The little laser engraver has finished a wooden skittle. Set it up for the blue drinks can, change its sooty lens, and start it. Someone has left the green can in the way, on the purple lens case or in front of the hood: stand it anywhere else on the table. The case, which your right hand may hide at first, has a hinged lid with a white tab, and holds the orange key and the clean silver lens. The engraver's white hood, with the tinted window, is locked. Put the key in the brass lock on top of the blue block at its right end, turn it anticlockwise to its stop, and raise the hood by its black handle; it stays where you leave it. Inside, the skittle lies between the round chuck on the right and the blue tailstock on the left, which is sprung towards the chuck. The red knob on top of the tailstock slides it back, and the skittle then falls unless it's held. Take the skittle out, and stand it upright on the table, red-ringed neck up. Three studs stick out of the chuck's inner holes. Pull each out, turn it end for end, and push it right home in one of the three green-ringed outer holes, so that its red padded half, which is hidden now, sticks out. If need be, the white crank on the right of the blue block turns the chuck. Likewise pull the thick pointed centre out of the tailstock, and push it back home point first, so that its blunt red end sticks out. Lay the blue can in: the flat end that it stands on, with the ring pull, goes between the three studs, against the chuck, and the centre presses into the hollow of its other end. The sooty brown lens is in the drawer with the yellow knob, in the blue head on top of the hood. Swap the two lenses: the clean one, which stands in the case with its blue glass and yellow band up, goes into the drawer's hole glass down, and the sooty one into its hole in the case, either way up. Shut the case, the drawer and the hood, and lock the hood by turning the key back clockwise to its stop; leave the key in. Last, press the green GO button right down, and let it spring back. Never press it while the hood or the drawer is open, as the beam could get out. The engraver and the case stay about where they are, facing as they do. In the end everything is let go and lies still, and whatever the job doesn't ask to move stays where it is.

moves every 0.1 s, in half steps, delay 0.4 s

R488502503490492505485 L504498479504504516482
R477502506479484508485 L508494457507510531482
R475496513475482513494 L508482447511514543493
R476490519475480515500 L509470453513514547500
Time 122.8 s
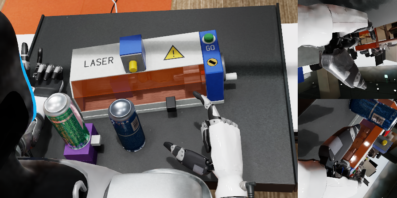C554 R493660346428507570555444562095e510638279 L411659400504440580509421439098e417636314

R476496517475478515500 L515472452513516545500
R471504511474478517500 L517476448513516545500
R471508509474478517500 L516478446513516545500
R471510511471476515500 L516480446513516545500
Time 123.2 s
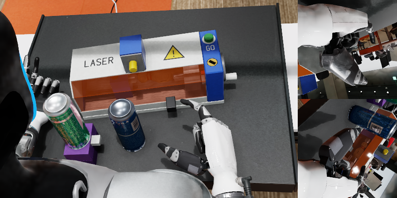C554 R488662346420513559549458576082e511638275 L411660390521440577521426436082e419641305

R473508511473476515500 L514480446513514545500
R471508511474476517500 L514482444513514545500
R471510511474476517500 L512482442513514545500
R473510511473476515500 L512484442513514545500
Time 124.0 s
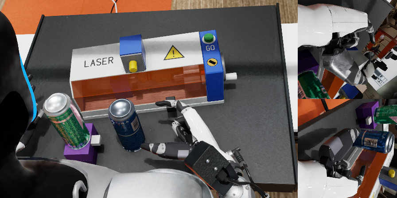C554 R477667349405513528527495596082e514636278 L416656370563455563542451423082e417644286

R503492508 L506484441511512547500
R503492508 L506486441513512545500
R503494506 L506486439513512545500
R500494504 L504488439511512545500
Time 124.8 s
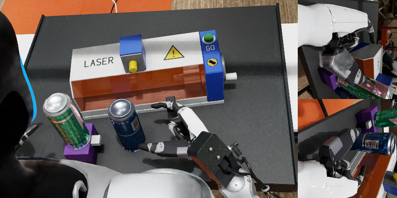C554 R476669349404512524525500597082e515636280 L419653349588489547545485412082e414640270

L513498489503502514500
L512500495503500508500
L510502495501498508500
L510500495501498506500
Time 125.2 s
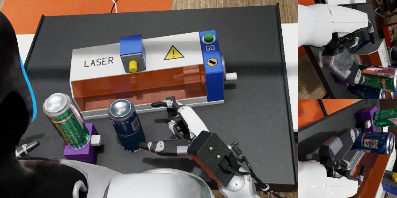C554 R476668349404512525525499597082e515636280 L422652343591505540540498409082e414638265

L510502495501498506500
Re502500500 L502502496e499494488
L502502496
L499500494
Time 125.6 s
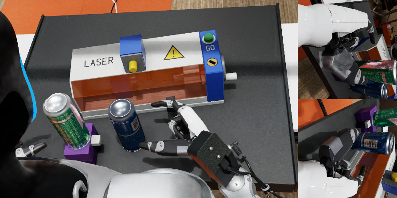C554 R476668350404512525525499597082e515636280 L426651343592507539539501408082e415638264

L495500494
L493502495
L493502495
L491502495
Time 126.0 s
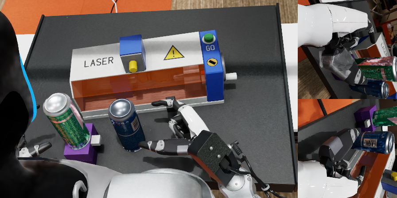C554 R476668350404511525525499597082e515636280 L427652343592508538538502408082e415638263

L491502495
L494500497
L494498499
L496498500
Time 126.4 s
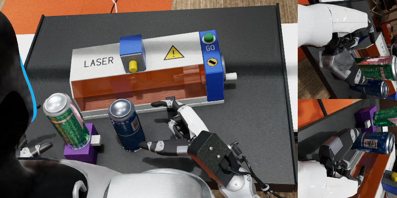C554 R476668350404511525525499597082e515636280 L428652343592508538538502408082e416638263

hold
hold
hold
hold
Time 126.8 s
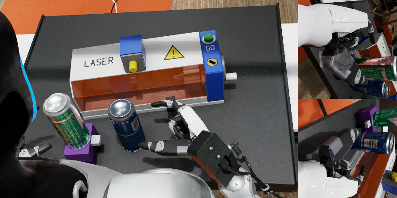C554 R476668350404512525525499597082e514636280 L427652343591509539539502408082e415637263

R482502504 L515502506498508502500
R467504508 L530504513498516502500
R468504505 L529506509498514502500
R464506504 L529510509498514500500
R466504504 L529512509496514500500
R464506504 L531510511496516500500
R474504501 L521510504496510500500
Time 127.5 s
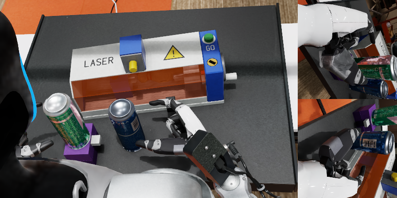C554 R473668351404512526526499597082e514636281 L429651344593509535534503406082e415638265

R476502501498498500500 L517510504496508500500
R476502501 L517508504498508502500
R474502501 L521508506498510502500
R474504501 L521508506498510502500
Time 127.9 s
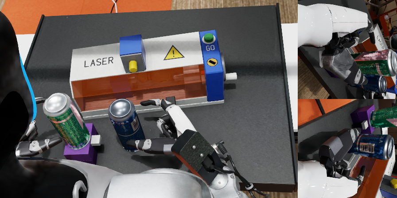C554 R469669352404512526526499597082e512637281 L433652346596509528528502404082e414639267

R474502501 L521508506498510500500
R476504501 L519508504496510500500
R482504500 L512506503496506500500
R486500499 L508506501
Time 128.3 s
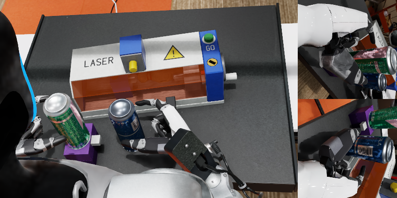C554 R467669352404511526526500596082e511638282 L436652347596510524524502403082e413640269

R490502497 L506504499
R492502497 L506502499
R492502497 L504502500
R492500497 L504502502
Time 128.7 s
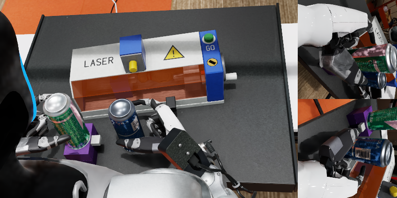C554 R465669353404512526526500596082e510638282 L437653347597509521522501402082e413641271

R492500497 L504502500
R494498499
hold
hold
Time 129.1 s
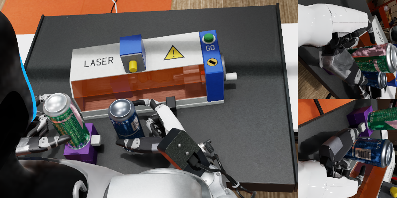C554 R465670353404512526526500597082e510638282 L438653347597510521521501402082e413641271

hold
hold
hold
R500502498500500500460 L500500500500500500460
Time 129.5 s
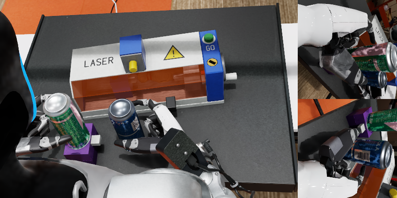C554 R464669353404512525525500597082e510638282 L438653347597510521521501402082e413641271

R500502498500500500460 L500500500500500500460
R502502500500500500460 L500500500500500500460
R502502500500500500460 L500500500500500500460
R502502500498500500460 L500500500500500500460
R500502500498500500460 L500500500500500500460
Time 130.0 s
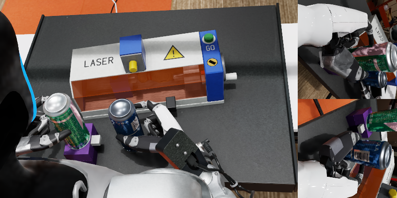C554 R464669353404512525525500597050e510638282 L438653347597510521521501402051e413641271

hold
hold
hold
hold
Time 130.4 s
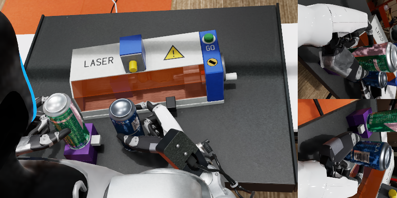C554 R464669353404511525525500597050e510638282 L438653347597510521521501402051e413641271

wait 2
R514482499500506500490 L492480505500496500490
R526462495500510500490 L487460511500494500490
R550460497502518500490 L469460527502484500490
R567460505506526503490 L452464545508476499490
R573460510511528505490 L447472550508472499490
R578462512513530505490 L447482550508472499490
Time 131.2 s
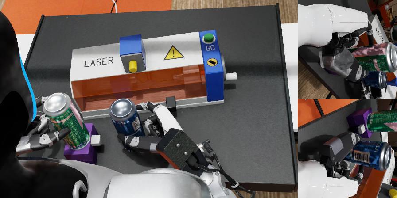C554 R466669351404514526527502596050e512637280 L437653347597511521522497402051e412641271

R582464512513530505490 L447488550508472499490
R586466511512532503490 L445492552508470499490
R559468510512522503490 L462492536506480501490
R559470510512522503490 L464496536506480501490
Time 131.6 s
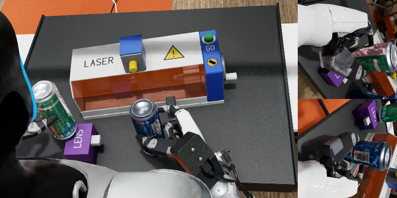C554 R478668350410516540541504591050e516634273 L429650355593512535536497407051e412641272

R570472511512524503490 L460500542508478501490
R589478509510530501490 L449502552510472501490
R567480509510522499490 L464496536508480503490
R567478507512522499490 L464496536508480503490
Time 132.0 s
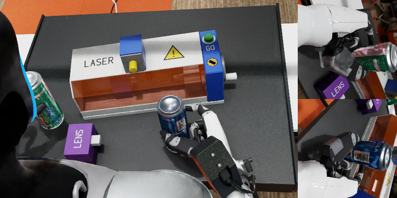C554 R488667350416515552553504585050e517633269 L422652361587512548548497413051e413642276

R575476506512526499490 L458498543510478503490
R593478506510532499490 L449506552510472503490
R567476507510522499490 L464498536510482503490
R569476507510522499490 L466500536509482505490
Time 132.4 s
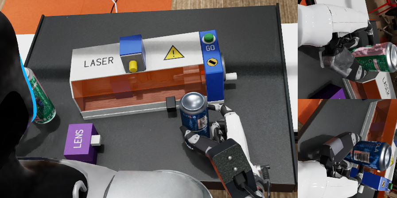C554 R499668351424515563564504577050e517632268 L415656367580512559560496420051e413643280

R573476504510524499490 L466498538511482505490
R579476506510526497490 L462498542511480505490
R567476505510522497490 L469494533511486505490
R555482504510518497490 L479494526511490505490
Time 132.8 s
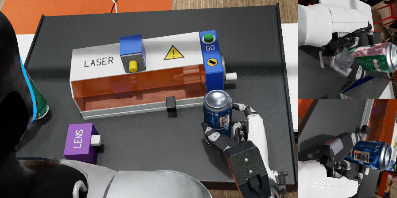C554 R510668351433515573574504567050e517632267 L409661373571512569570495429051e414644285

R549486505510516497490 L486490522511494507490
R543486506510514497490 L488488519513496507490
R535484504510510497490 L490484519513498507490
R529482505510508497490 L492480517513498505490
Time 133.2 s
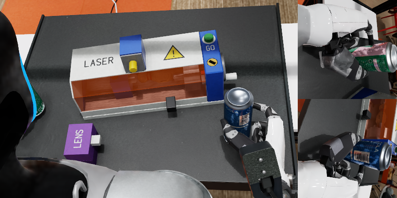C554 R520668351442515580581504558050e517632267 L404665378564513576577495436051e414644289

R521488504510506497490 L494484515511498505490
R517494504510504497490 L495488513508500503490
R514500503508504495490 L495494511506500503490
R514504499506504495490 L497498508506500503490
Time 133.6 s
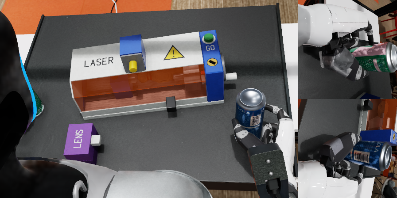C554 R525669351446514583584504554050e517633269 L402667379562512578578497438051e413643292

R512502497 L497498506
R510502497 L497496506
R508502497 L496496504
R510502497 L496496504
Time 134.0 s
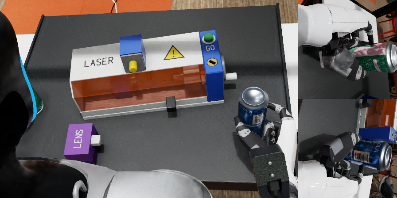C554 R526669352448511584585501553050e515635271 L402668380562511578578499438051e413643293

R510500497 L496496504
R510500495 L496496504
R508500497 L496496504
R506500497 L498496504
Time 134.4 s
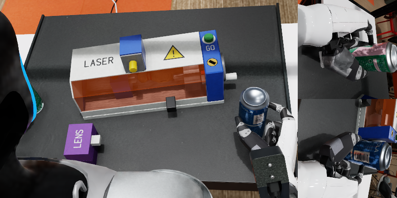C554 R526669352448511585585500553050e515635272 L402668380562510578578500438051e412643294

R504502498 L498496502
L498496502
hold
hold
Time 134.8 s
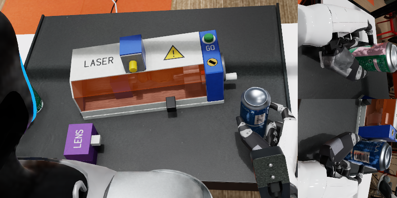C554 R526669352448511585586500552050e515635272 L402668381562510578578500438051e412643294

hold
hold
R498500500498498500529 L500498500500500500528
R498500500498500500529 L500498500500500500528
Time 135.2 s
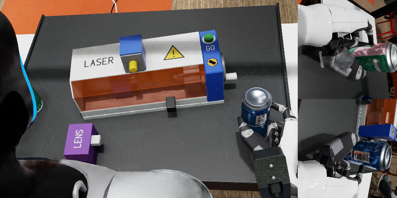C554 R527669352449511585586500551050e515635272 L402668381562510578579500438051e412643294

R498500500500498500522 L500498500500500500521
R496492502504498500506 L504504498498500500506
R496494502 L504504498
R496494502 L504504498
R496496502 L504506498
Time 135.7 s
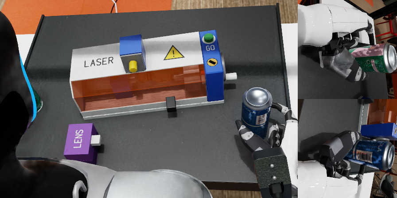C554 R527670351449513585586501551068e515635272 L401667381561510578579501438067e412643294

R496498502 L504504498
L502504498
hold
hold
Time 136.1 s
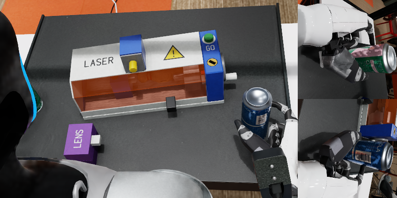C554 R527670352449512585586500552068e515635272 L401667381561510579579501439067e412643294

R510494481 L486496483
R520486462498498498500 L472494465
R510450457497490490500 L470468459499512510500
R501414468496486484500 L470440463500520520500
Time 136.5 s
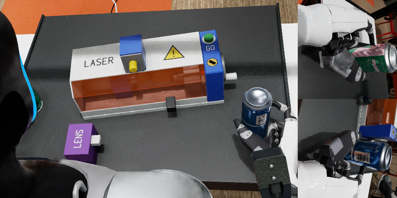C554 R527670352449512585586500552068e516634270 L401667381561511579579501439068e412643293

R472390481496478478500 L483424476499528526500
R453382491493472475500 L497422486499528528500
R436398499495470472500 L505428491499530528500
R422416502499468472500 L509434491497530528500
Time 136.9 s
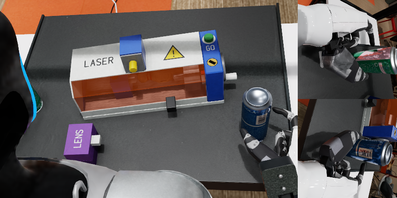C554 R529664344445519582583496556068e520627264 L398665374565517574574504433068e409642288

R420448504503472474500 L511446493497526526500
R420472504503472474500 L513452493497524524500
R434486505504478477500 L510464495498518518500
R434504505502478478500 L510470495498516518500
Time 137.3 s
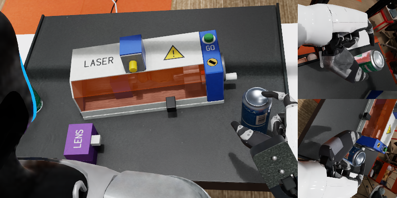C554 R519647341436532569570487571068e529610257 L398653372574532560558516420068e402640285

R428518506502478480500 L510474497498516518500
R422524504502478478500 L510470499498518522500
R450520499499486486500 L502478500499510514500
R452528501499486486500 L504478500499510512500
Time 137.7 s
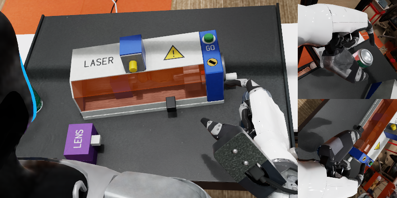C554 R506644342430540560556477580068e531606258 L401646371577542548543520412068e396637286

R444534506501484486500 L506476501500512516500
R430542507502480484500 L510472501500516520500
R452536501499486488500 L504478502499510514500
R456542503497488488500 L502478502499510514500
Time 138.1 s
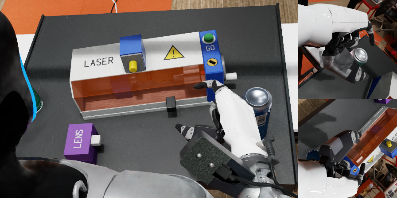C554 R496647343428546553545472585068e531611262 L404643370577551539532523408068e392634287

R452550505499486486500 L504474504500512516500
R441556510501484486500 L506470503500516520500
R460546504499488488500 L502476504501510512500
R460548504497490488500 L502478504499510512500
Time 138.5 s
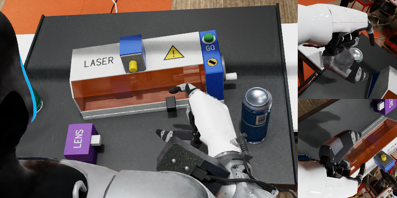C554 R485653345426550546534468589068e529618266 L407641370575559531520524405068e390632290

R454552507499488488500 L504474504499512514500
R447556512501486490500 L505472506500514518500
R462548504499488490500 L502478504501508514500
R466540502499490492500 L498480504501506510500
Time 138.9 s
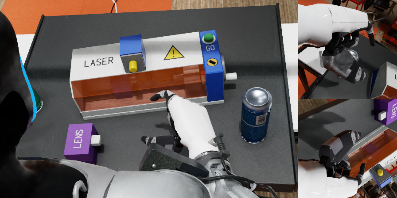C554 R477660347426554540525466591068e525625270 L410638370571566522508524403068e387629293

R468532503499490494500 L498478504501506510500
R468528505501492494500 L497476506503506510500
R476524503499492494500 L495480507503504508500
R478518502500494496500 L493482507
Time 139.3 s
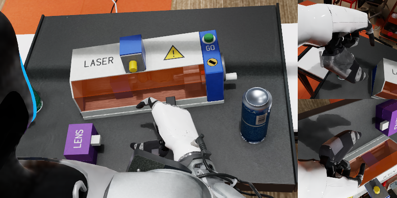C554 R469669349426558535517465592068e521631275 L413635370567573515496523403068e385625297

R482514504 L491482507502500504500
R482510502502496498500 L491482507502500504500
R484508504 L491480509
R485506506502496498500 L491482509502498502500
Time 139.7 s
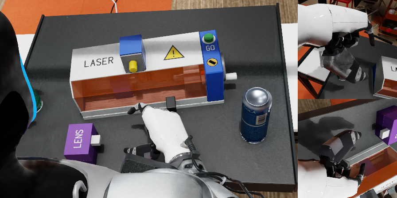C554 R465673350427560532512465593068e518633278 L414634370563577511489522403068e384623299

R483506506502496500500 L491480507502498504500
R488504503 L489482507
R492500501 L487484507
R494496501 L487484509506496499500
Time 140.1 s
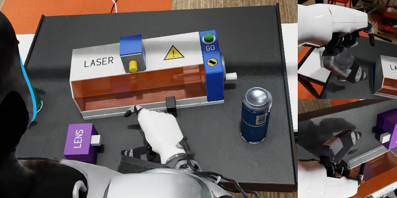C554 R462676350427561530510465593068e517634280 L415633370561578508486521403068e384622300

R494494503 L487482509506496499500
R494494503 L487482509506496499500
R494494503 L489484507504496498500
R496494502 L492490505
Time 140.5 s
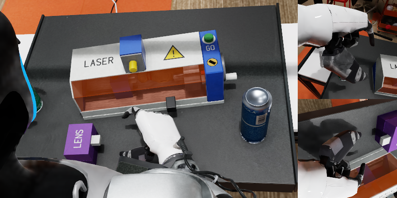C554 R461677350427561530509465593068e516635281 L415633370560580507485520403068e384622301

R496496502 L496494502
R496496500
hold
hold
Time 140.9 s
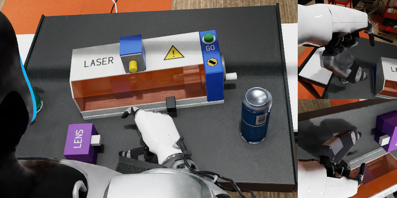C554 R461677350427561530508465593068e516635281 L414631371560579510487522403068e383621301

hold
hold
hold
R502502500500500500460
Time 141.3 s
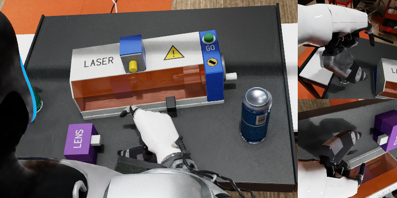C554 R460676350426561530508464593069e516635281 L414631371560579510487522403068e383621301

R502502500500500500460
R502502500500500500469
R502502500500500498488
hold
hold
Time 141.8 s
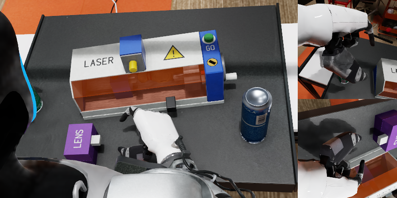C554 R460676350426560530509464593031e516635281 L414631371561579510487522403068e383621301

hold
hold
R488504499
R478510500
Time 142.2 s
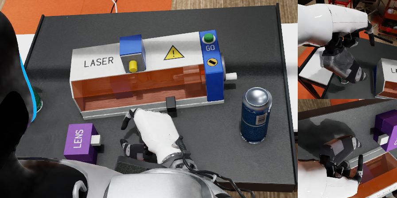C554 R461676350427561530508464593019e516635281 L414631371561579510487522403068e383621301

R472514503
R472516503
R472518503
R472516503
R472514503
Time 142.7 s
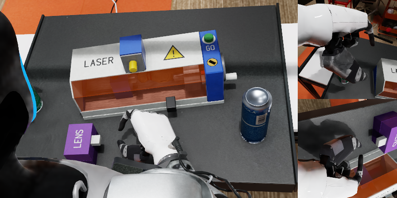C554 R458677350427561530508464593019e514636281 L414631371561579510487522403068e383621301

R472512501
R470508501
R470504501
R480502500
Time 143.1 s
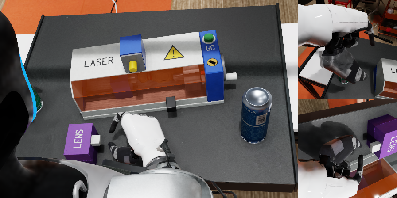C554 R453679351427561530508464593019e510638283 L414631371561579510487522403068e383621301

R490502499
R492484499500496498500
R488464499
R478448500498494498500
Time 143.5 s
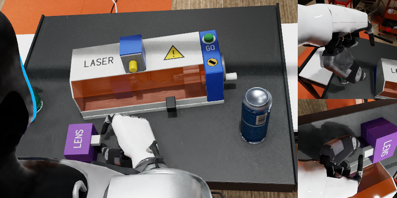C554 R448680351427561530508464593019e507639284 L414631371561579510487522403068e383621301

R478448500498494496500
R472450501498494496500
R468452503500494496500
R462458504499494494500
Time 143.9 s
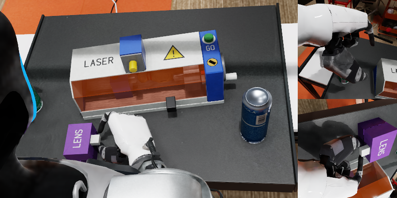C554 R447677351428563528506465594019e508639284 L414631371561579510487522403068e383621301

R456460503499494494500
R450468501500494496500
R450474501500492496500
R452484501500492496500
